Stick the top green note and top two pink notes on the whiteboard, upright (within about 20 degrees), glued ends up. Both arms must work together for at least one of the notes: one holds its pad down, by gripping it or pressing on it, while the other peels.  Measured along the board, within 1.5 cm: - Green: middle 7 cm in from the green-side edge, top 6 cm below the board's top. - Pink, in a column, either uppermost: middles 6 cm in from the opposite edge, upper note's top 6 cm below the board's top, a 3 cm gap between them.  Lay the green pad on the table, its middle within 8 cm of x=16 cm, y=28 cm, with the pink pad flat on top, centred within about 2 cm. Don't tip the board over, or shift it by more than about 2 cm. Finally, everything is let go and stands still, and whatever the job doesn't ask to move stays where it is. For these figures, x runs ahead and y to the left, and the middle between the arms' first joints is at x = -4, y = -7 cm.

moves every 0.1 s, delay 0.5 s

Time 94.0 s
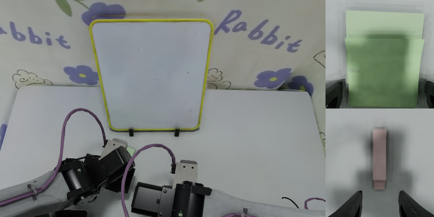C567 R510665253501600509599500489038 L462681276507596528595501470089

L497503495497501502500
L497503496
L497501498
L498500499
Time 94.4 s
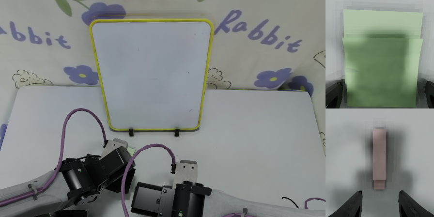C567 R510665253501600509599500489038 L462681275508596527595501470089

hold
hold
hold
hold
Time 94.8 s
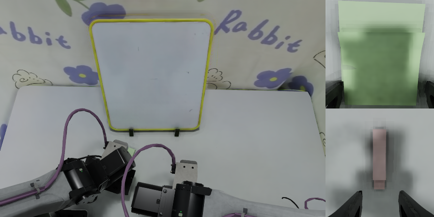C567 R510665253501600509599500489038 L462682274507597524595500470089

L501499501501500499495
L501499501501500499495
L501499501501500499495
L500500500501500500495
